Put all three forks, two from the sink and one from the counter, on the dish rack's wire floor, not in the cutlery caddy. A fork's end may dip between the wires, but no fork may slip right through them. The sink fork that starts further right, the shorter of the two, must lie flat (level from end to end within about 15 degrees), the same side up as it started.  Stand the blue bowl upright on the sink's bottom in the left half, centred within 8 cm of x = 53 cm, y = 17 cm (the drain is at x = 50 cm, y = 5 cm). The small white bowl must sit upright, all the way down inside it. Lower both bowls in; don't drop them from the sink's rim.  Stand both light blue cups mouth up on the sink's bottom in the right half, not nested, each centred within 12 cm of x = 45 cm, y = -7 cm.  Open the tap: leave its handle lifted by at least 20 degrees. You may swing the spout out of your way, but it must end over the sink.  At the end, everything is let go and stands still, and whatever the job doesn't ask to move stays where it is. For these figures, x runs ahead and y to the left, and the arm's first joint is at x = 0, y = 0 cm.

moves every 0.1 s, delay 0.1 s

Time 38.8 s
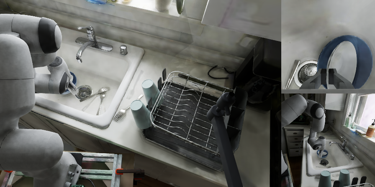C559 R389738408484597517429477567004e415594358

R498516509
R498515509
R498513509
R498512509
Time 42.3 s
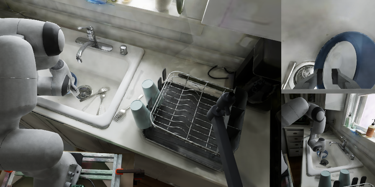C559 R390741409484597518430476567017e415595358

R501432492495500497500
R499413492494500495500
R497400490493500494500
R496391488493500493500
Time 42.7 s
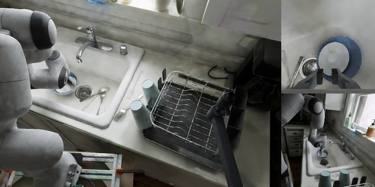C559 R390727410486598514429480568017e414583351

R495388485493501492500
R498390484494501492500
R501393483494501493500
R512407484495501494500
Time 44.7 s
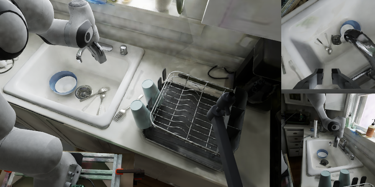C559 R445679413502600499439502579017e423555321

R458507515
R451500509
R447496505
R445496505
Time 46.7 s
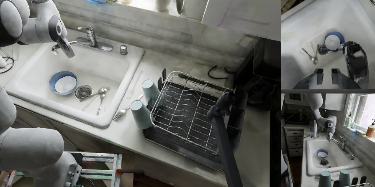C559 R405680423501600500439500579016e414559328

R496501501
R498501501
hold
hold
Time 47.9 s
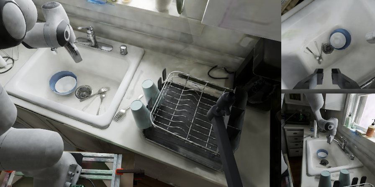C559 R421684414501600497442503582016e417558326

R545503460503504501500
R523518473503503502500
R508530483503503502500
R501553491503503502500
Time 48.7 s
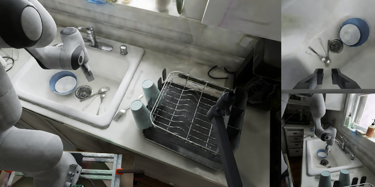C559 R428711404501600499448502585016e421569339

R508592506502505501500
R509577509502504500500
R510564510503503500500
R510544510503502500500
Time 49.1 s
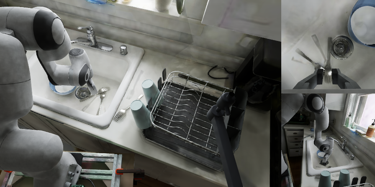C559 R427739403500600497450502586016e423587354

R510529510503502500500
R510512509503502500500
R510500508503502500500
R510494507503502500500
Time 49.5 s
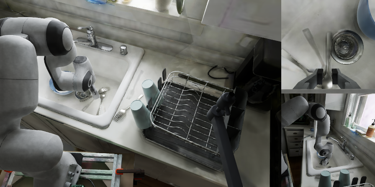C559 R427748404500600497450502587016e423597359

R510492506503502500500
R510492505503502500500
R510492504
R510492502
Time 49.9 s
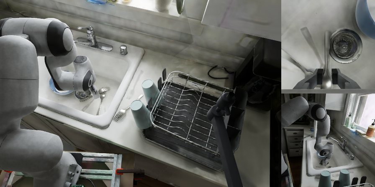C559 R428747405500600499451501587017e424597359

R508493501
R504494500
R500494499
R498495498
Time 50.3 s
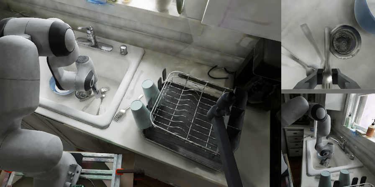C559 R430747406500600500452500588016e425597359

R497497497
R498498495
R499499495
R500499496
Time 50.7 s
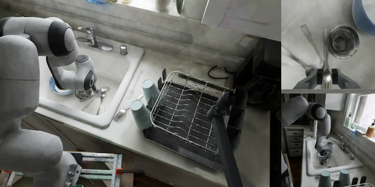C559 R430746406500600500452500588016e425596359

R500499498
hold
hold
hold
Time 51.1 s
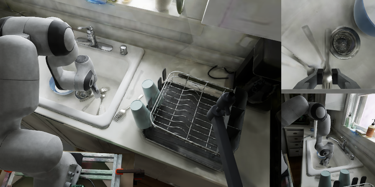C559 R430746406500600500452500587016e425596358

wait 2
R500504500500500500517
R500507501500500500517
R500509501500500500508
R499512501
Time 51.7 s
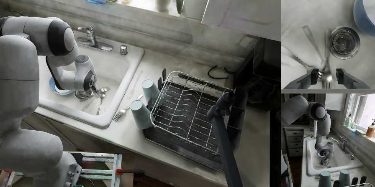C559 R430746406500600500452500587035e425596358

R499515502
R499517502
R499519503
R499520505
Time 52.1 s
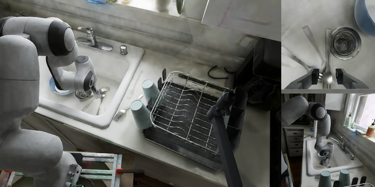C559 R429747405500600499451500587033e425596359

R500521507
R500522509501501500500
R500523510
R500523510
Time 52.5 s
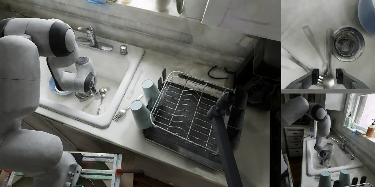C559 R429748404500600499451501587033e425598359

R500523510
R500524510
R500523510
R500523510
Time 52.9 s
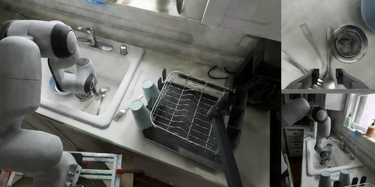C559 R429751404500600498451501587033e425600360

R499524510
R499523510
R500521509
R500519509
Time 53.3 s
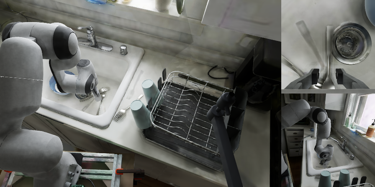C559 R429754404500600498451501587033e425603361

R500518509
R500517509
R500517509
R500517509
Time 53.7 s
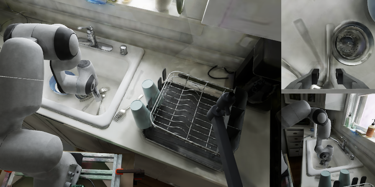C559 R429755404500600498451501587033e425604361

R500517509
R500518508
R500518508
R500518508
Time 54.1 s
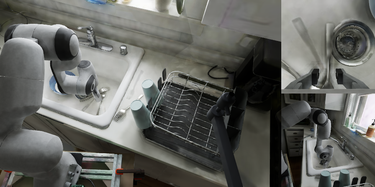C559 R429756404500600498451501587033e425605362

R500518509
R500517509
R500517509
R500517508
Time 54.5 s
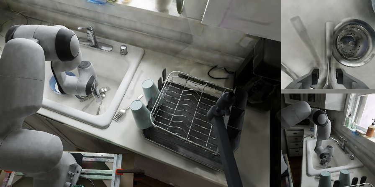C559 R429757404500600498451501587033e425606362

R500518508
R500518508
R500518508
R500518508
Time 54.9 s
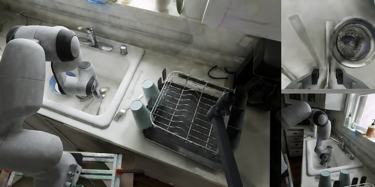C559 R429758404500600498451501587033e425607362

R500517508
R500516508
R500515508
R500514508
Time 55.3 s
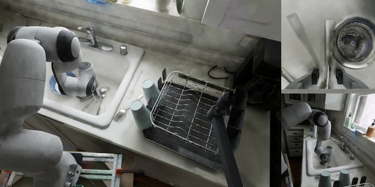C559 R429759404500600498451501587033e425608362

R500513507
R500511506
R500500500500500500500
hold
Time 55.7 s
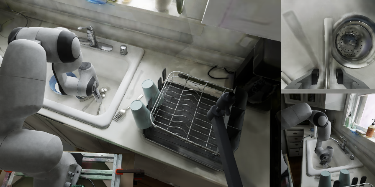C559 R429759405500600499452501588034e425608363

R500499500
R500498499
R500497499
R500496498
R500495498
R500495498
R500494497
R500493497
R500492496
R500491496
R500491496
R500491496500500500494
R500491496500500500494
R500491496500500500489
R500491495499500500489
R500491495499500500489
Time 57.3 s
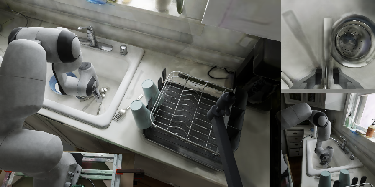C559 R429759405500600499452500588009e425608362

R500492495499500500494
R500494496499500500493
R501497497500500500495
R501499499500500500495
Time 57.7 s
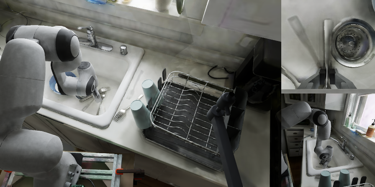C559 R429757404500600499452501588008e425606362

R502501500500500500495
R502502501500500500504
R502502501
R501502501
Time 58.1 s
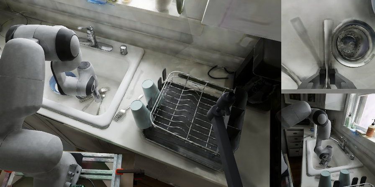C559 R429757404500600499452501588008e425605362

R500502501
R500502501
R499502501
R499502501
R499502501
R500502501
R500502501
R500502501
R500502501
R500502501
R500502501
R500502501
R500502501
R500502501
R500502502
R500502502
R500501502
hold
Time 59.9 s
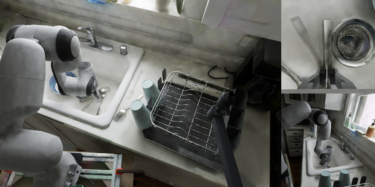C559 R429757404500600499452501588008e426606362

hold
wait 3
R499488500
R499476500
R500451500500502501500
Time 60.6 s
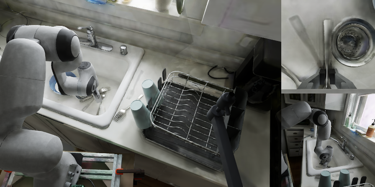C559 R429757405500600499452500588008e426604361

R500428499499504501500
R501406493498516504500
R503393487497527506500
R504389481496537508500
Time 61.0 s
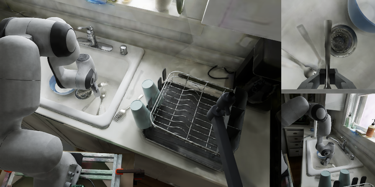C559 R430739409498600499462500593008e427591355

R506391477496542510500
R507397475496544510500
R508403473496545509500
R514412470496545508500
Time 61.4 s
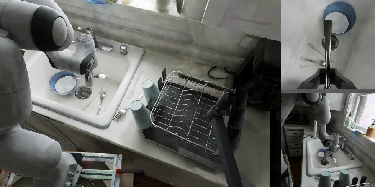C559 R434710408489599499504502600008e429570339

R519419468497546507500
R527428464497546505500
R534435461497547504500
R543443457497547503500
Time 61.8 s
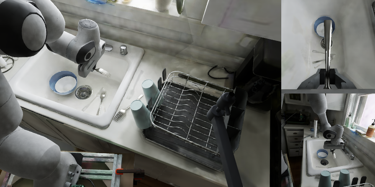C559 R441690404485599501543506590008e428558324

R548448455497547502500
R554455452497547501500
R557460451497546500500
R561465449496545499500
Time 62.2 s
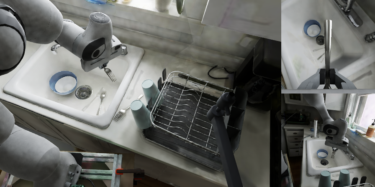C559 R459676395486599505580508560008e427551310

R563468449496545498500
R564469449496545497500
R564470450496545497500
R566472452496543498500
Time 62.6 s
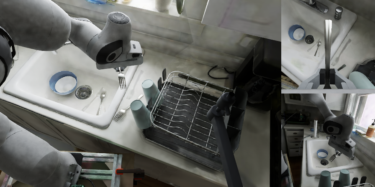C559 R485666380493600505599506510008e429549300

R569474455496541499500
R574481458496535502500
R577488461497530504500
R580502465497521506500
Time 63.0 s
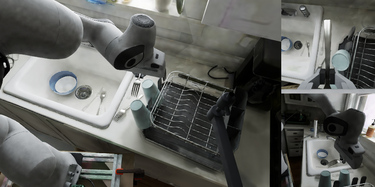C559 R507659365495600504596506472008e432549298

R583515470498515508500
R579527478499508511500
R575533484501504513500
R562538492503501513500
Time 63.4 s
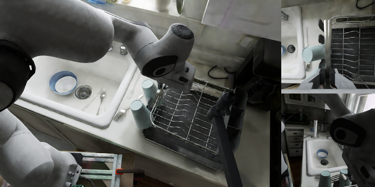C559 R531662353489599501591511459008e443554304

R550540499505500512500
R528543508508499511500
R511545515509499510500
R497542519510500509500
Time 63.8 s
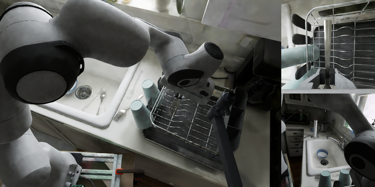C559 R543673350480598503589519459008e456562312

R491538520510500508500
R491528516509500506500
R495521513508500504500
R497516510507501502500
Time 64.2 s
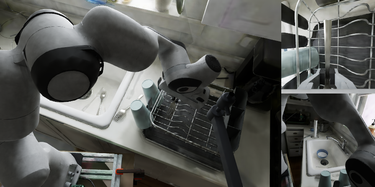C559 R541685353473596507588528461008e462568316

R499514509506501501500
R499514508506501500500
R499515508506501500500
R498516508506501500500
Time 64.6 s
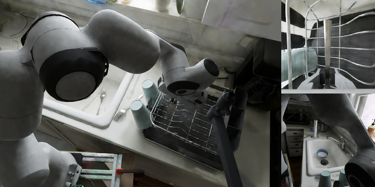C559 R541690354472596508587529461008e464570317

R498516507505501501500
R498511506505501501500
R499506506505501500500
R500502507506501500500
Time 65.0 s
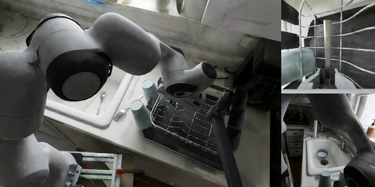C559 R540694354471596507587529461008e465572318

R501500507506501500500
R500500507506501500500
R500500507506501500500
R500500505504501500500
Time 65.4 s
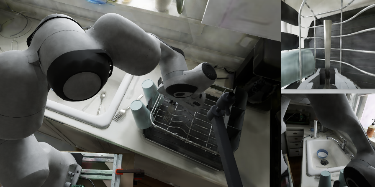C559 R540694355472595510587530461008e465572318

R499500503
R499501501
hold
hold
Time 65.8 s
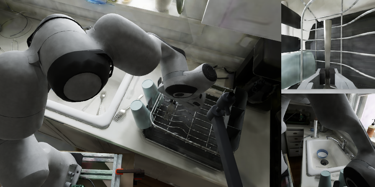C559 R541694356472595512587531461008e465572318

hold
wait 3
R499500499500500500514
R499500499500500500512
R499499499500500500509
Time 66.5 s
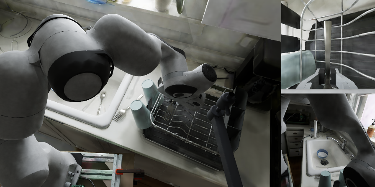C559 R541694356472595512587531461016e465572318

hold
hold
hold
hold
